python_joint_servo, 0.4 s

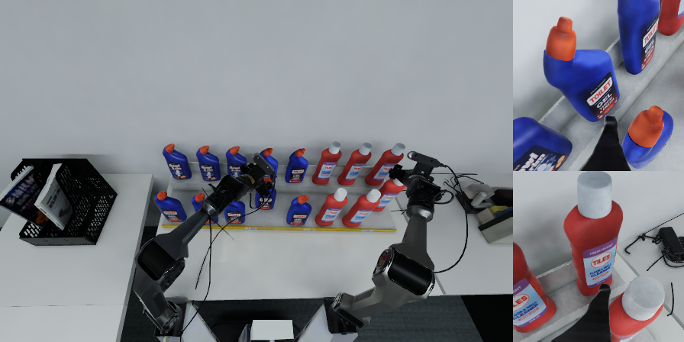R joints -33 93 -86 2 31 -5, 409 -563 319, 70 -45 -56, -53 -85 2, 73. L joints -37 103 -95 0 32 17, 419 -28 285, 66 -47 -59, -70 -66 -26, 65. Camera -71 30 947, 62 -4 -79, -2 -100 3
right.servo_j([-0.576, 1.618, -1.501, 0.040, 0.545, -0.080])
right.gripper.move(0.073)
left.servo_j([-0.649, 1.797, -1.652, -0.001, 0.560, 0.301])
left.gripper.move(0.065)

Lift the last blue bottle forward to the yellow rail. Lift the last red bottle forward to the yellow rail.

right.servo_j([-0.577, 1.641, -1.480, 0.025, 0.579, -0.056])
right.gripper.move(0.074)
left.servo_j([-0.651, 1.814, -1.628, -0.010, 0.589, 0.300])
left.gripper.move(0.066)
